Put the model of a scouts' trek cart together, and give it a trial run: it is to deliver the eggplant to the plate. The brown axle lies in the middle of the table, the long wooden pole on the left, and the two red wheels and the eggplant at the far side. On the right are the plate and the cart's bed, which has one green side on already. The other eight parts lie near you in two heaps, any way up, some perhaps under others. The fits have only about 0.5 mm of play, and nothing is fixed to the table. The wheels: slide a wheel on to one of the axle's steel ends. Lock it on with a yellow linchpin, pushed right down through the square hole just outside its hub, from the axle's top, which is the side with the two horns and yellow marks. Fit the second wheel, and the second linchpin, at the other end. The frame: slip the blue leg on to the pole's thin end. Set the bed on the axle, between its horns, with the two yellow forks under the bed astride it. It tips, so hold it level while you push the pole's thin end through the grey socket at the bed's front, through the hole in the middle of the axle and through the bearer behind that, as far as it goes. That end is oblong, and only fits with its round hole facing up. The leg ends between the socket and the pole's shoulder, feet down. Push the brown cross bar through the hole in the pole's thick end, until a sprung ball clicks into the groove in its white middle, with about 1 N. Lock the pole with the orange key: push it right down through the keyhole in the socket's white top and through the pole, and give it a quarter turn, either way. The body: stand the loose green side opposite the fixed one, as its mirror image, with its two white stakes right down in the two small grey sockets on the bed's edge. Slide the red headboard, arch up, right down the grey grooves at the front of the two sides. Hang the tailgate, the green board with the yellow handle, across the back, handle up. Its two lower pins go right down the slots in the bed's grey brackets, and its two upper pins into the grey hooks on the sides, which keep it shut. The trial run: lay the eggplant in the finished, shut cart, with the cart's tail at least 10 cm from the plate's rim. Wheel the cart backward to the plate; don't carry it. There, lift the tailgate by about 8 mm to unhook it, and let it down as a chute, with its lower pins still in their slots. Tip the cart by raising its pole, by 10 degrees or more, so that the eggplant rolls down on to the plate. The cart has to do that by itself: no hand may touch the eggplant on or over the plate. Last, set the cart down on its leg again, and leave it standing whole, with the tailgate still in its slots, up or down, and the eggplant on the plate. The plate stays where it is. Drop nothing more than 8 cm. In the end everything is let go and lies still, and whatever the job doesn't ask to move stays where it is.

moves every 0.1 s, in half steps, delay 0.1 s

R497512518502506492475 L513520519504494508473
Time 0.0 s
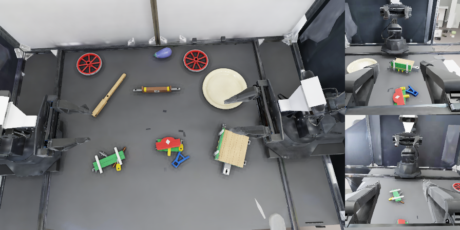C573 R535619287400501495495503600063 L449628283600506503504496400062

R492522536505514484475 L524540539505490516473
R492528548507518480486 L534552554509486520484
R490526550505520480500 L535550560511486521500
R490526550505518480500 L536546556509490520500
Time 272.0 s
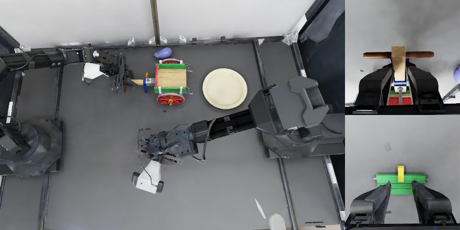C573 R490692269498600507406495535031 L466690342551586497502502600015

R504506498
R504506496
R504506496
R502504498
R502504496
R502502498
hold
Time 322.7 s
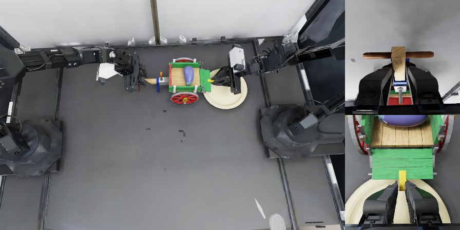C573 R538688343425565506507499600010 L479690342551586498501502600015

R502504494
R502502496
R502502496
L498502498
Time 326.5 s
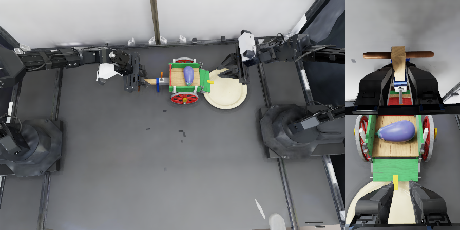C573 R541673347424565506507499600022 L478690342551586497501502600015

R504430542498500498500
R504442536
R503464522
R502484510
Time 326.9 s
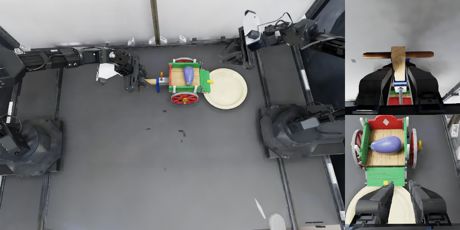C573 R542663354425566504507501600022 L478690342551586497501502600015

R500492504 L500488500499500512490
R500494504 L502474502501500522490
R500494504 L502468502503502526490
R498492506 L500470502503502524490
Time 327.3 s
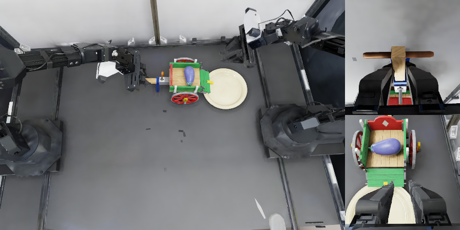C573 R542662354425566504506500600022 L479687342544590497500503600015

R500494504 L502474504503502520490
L502484502501502514490
L502488502501500512490
L504488502501500512490
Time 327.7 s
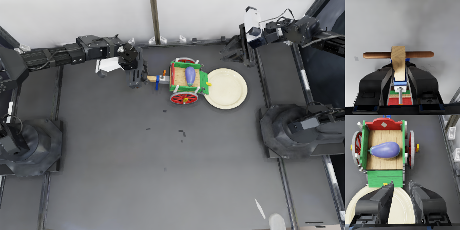C573 R542661354425566505506500600022 L479683342532595498500502600015

L506486502501500512490
L504484502501500514490
L504486502501500512490
L502492500500500506490
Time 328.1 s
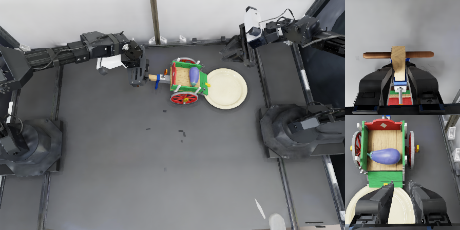C573 R542661355425566505507500600022 L479681342526597498500502600015

L502496502
hold
hold
hold
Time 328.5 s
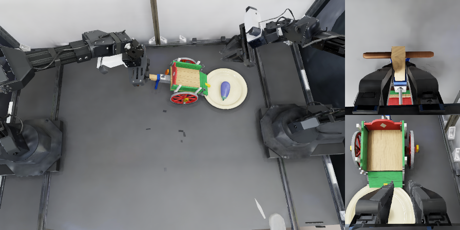C573 R542661355425566505507500600022 L480680342524597498500502600015

hold
hold
hold
hold
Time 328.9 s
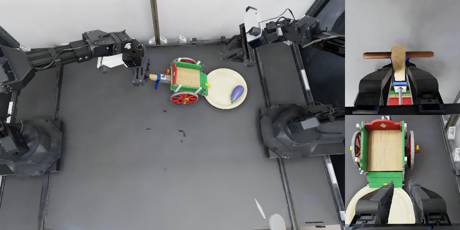C573 R542661355425566505507500600022 L480680342524597498500502600015

hold
hold
hold
L496508498500500492490
L488516497501500482490
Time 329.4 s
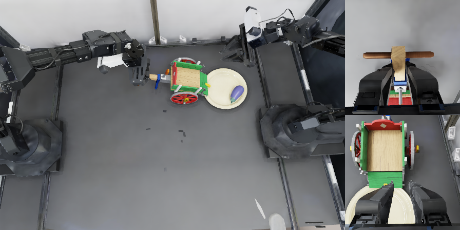C573 R542661355425566505507500600022 L480680342525597498501502600015

L484524497499500476490
L486524499499500476490
L490522500499498476490
L492520498501498478490
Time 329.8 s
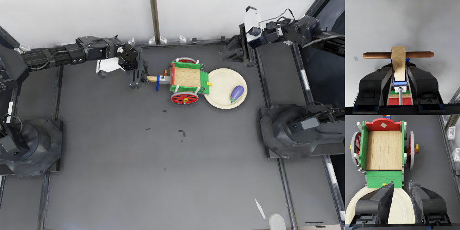C573 R542661355425566505507500600022 L479685342537593497501502600015

L490514498501498484490
L492512498499498488490
L494512502499498488490
L494514502501500488490
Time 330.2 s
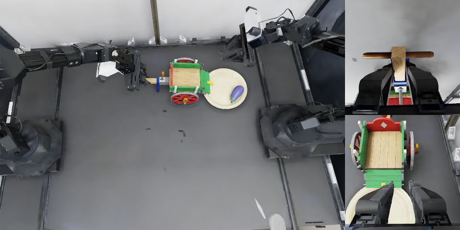C573 R542661355425566505507500600022 L479688342546589497502502600015

L498514502501498488490
L496514502498498492490
L494510502
L490510500
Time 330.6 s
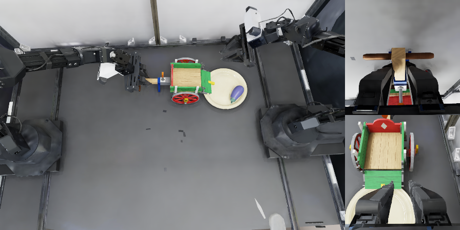C573 R542661355425566505507500600022 L480689342552585498502501600015

L490508502
L490508502
L490508502
L488510501
L490508502
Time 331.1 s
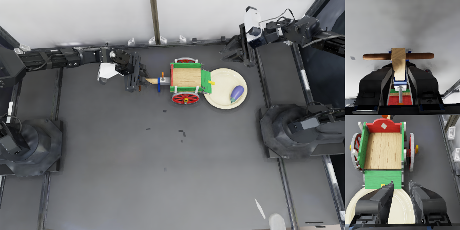C573 R542661355425566505507500600022 L479689342553585497502502600015

L492506502
L492506500
L496502502
hold
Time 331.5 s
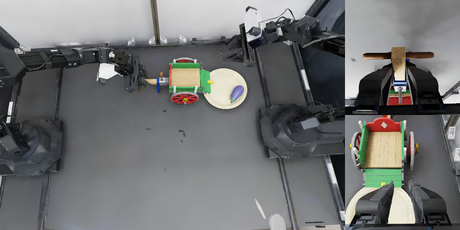C573 R542661355425566505507500600022 L479690342552585497501503600015

hold
hold
L500500500500500500514
L498500500500498500513
L500500500500500500510
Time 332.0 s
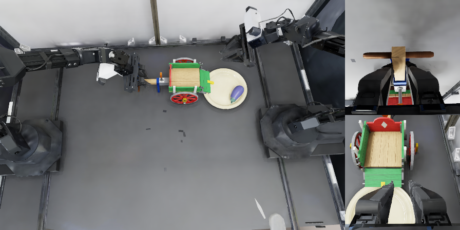C573 R542661355425566505507500600022 L478690342552585497501502600021

L502500496
L504498496
L504498498
L504460502502500496500
L502422506504502494500
L480410503504502496500
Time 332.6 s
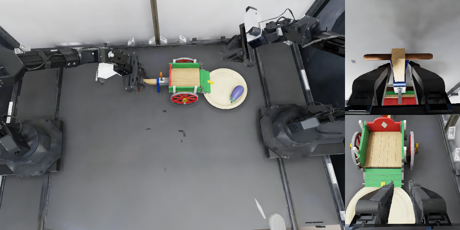C573 R542661355425566505507500600022 L478689342552585497501503600026

L462414502
L458440502500498498500
L462462502
L472476501
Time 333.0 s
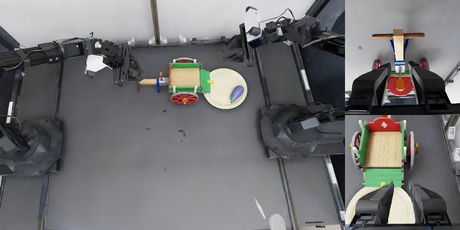C573 R542661355425566505507500600022 L472677342553585497502502600026

L478482499500500500500
L482484499
L482486499
L482484501
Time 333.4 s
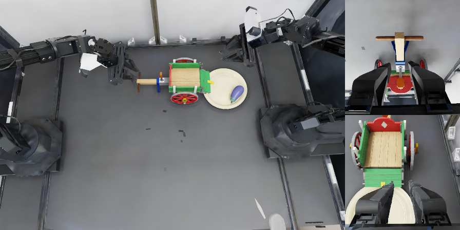C573 R542661355425566505507500600022 L469675342553585497501503600026

L482484503500500500500
L488488501
L494490500
L496494500
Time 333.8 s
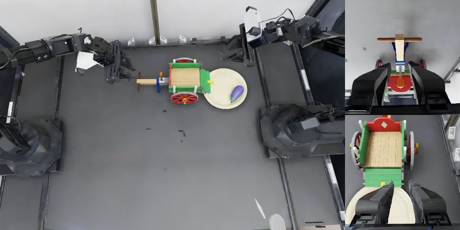C573 R542661355425566505507500600022 L466674342552585496501503600026

L498494500
L498492502
L498492500
L498496502
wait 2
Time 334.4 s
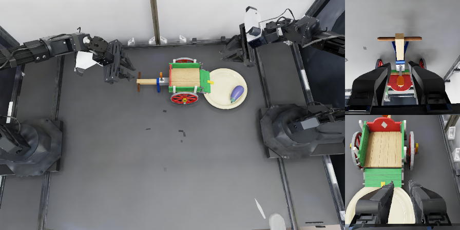C573 R542661355425566505507500600022 L466673342552585497501503600026

hold
hold
hold
hold
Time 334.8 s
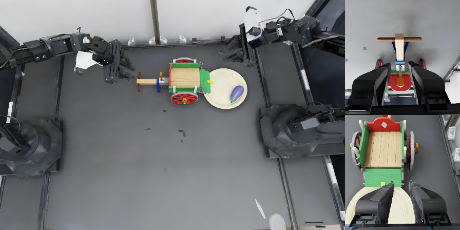C573 R542661355425566505507500600022 L466673342552585497502503600026

hold
hold
hold
hold
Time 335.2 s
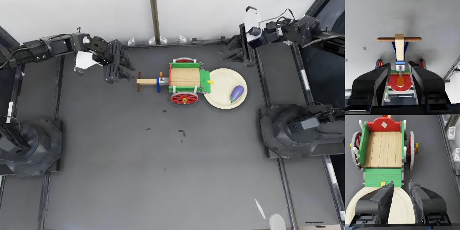C573 R542661355425566505507500600022 L466673342552585497502503600026

hold
hold
hold
hold
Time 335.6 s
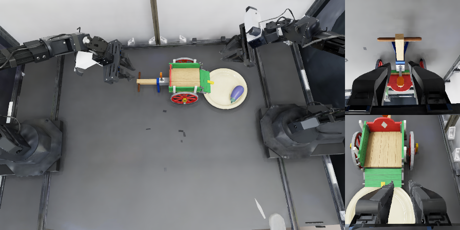C573 R542661355425566505507500600022 L466673342552585497502503600026

done
